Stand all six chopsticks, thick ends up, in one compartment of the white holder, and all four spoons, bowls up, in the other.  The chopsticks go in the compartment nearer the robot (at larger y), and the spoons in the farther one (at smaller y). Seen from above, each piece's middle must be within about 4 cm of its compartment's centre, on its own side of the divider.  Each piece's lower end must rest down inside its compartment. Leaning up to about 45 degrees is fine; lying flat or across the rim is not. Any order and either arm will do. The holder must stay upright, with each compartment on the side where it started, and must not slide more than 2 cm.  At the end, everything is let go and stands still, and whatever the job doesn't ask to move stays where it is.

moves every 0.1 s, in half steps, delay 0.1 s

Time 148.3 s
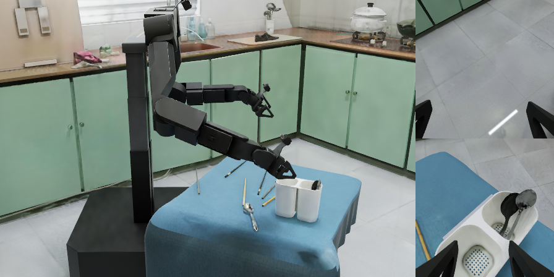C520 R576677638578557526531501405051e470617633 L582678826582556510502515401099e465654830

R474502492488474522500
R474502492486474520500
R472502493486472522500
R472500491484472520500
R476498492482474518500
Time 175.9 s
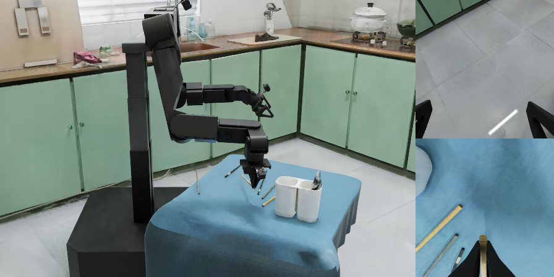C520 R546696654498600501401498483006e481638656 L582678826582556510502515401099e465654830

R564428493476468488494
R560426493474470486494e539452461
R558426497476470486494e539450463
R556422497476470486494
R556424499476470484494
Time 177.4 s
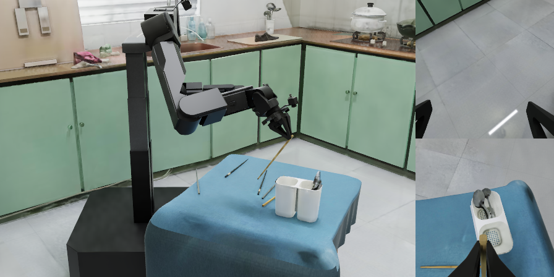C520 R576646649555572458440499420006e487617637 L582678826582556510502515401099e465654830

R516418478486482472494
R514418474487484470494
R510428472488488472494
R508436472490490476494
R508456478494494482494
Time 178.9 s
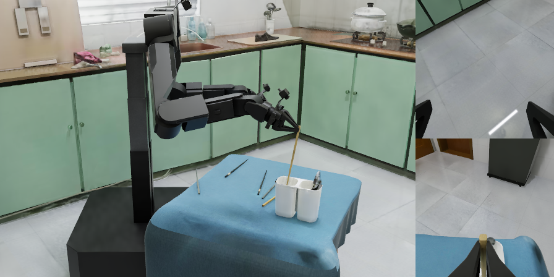C520 R581640643584539462459500409006e471622636 L582678826582556510502515401099e465654830

R496556486502506502494
R496556488504506504494
R496544492504504504494
R496534488504504502494
R498532490
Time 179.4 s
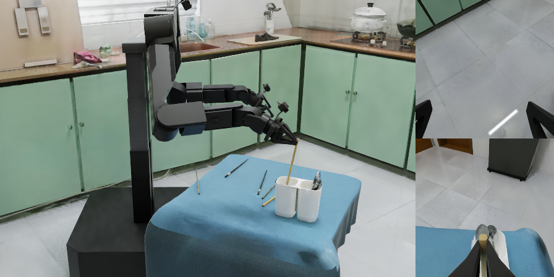C520 R580650643584540462459500409006e470626639 L582678826582556510502515401099e465654830

R496534490504506504494
R496532490504506504494
R498522490e496516514
R498526492
R498526490502506500494
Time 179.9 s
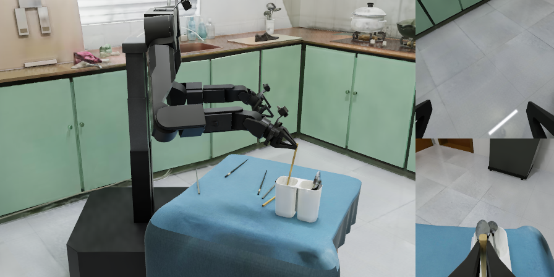C520 R580654643583541462459500409006e469628641 L582678826582556510502515401099e465654830

R498524488
R496520488
R496516488
R498514490502504502532
R498512490504504502532
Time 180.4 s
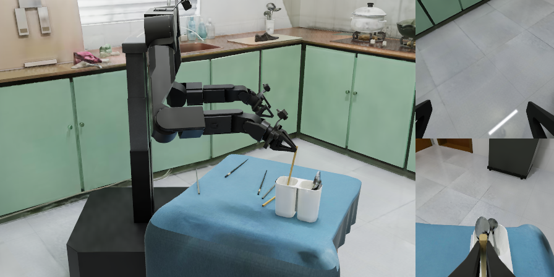C520 R580657643583540462458500409009e469629642 L582678826582556510502515401099e465654830

R498510490504504502524
R498510490502504502506
R498510490
R500508492
R500504496
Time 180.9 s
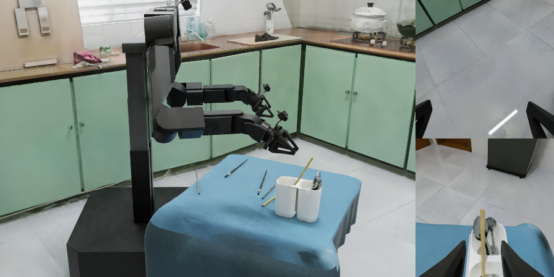C520 R580657642583541461458500409035e468629642 L582678826582556510502515401099e465654830

hold
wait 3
R496494502
R490488506
R478476514
R470464521
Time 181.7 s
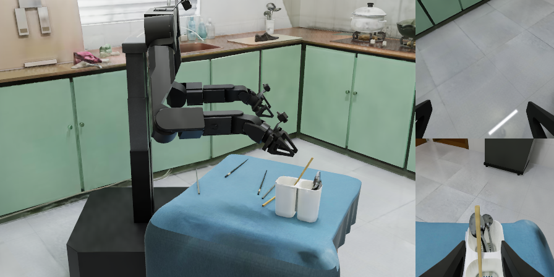C520 R578659641581543460455501411035e468630642 L582678826582556510502515401099e465654830

R470458527500502498500
R472454526500508500500
R481474534502514502500
R489496540504516506500
R503520548512520508500
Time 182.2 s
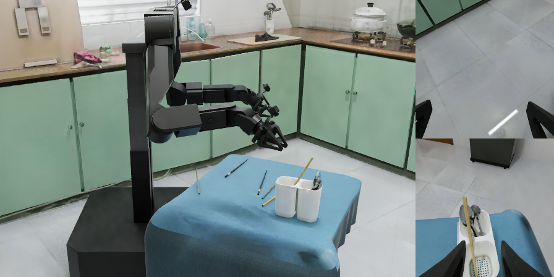C520 R569655643572548450443499418035e467630643 L582678826582556510502515401099e465654830

R513516540510526506500
R513522530510530508500
R510534524510530512500
R510534522510530510500
R512532522510530510500e551526561
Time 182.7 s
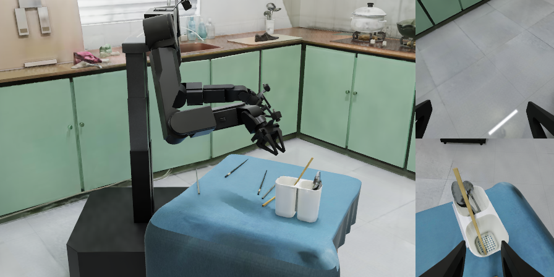C520 R568662650554559440425502434035e479636652 L582678826582556510502515401099e465654830

R510530522510530508500e545530569
R506542522518534508500
R506530510512534508500
R510520504510534504500e545512559
R510526510512534504500e537518575
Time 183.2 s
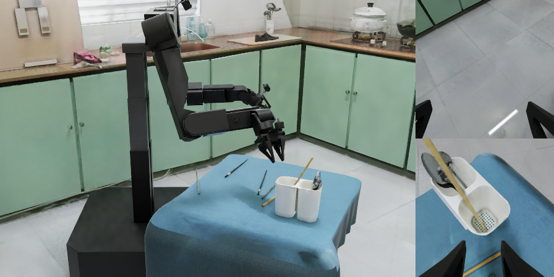C520 R567672655529572437409501459035e490641666 L582678826582556510502515401099e465654830

R502544526522536506500
R504534516516534504500
R508522502512536502500e539504575
R506530514518538500500e538506589
R503538530522536500500
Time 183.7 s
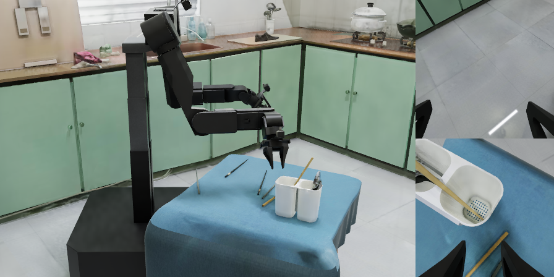C520 R567681658505580440400501492035e499644685 L582678826582556510502515401099e465654830

R504534524522534500500
R506528512518536498500e547482585
R508528514518538496500e548476587
R505536536524538494500
R506534528522536492500
